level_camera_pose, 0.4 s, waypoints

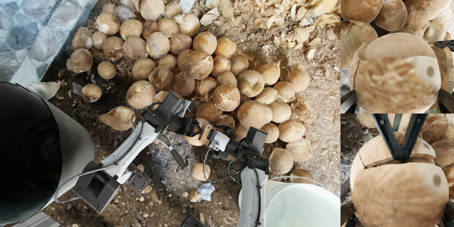R 156 850 43, -63 65 43, 43 -16 89, 81. L 80 846 74, 67 73 -14, 69 -68 -25, 81. Camera 1099, 0 99 16, 100 0 0
R539713261437565543543484589081 L520711269567573486569432475081

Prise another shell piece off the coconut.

R542708259437565543542482589040 L520710269568572488572437528040
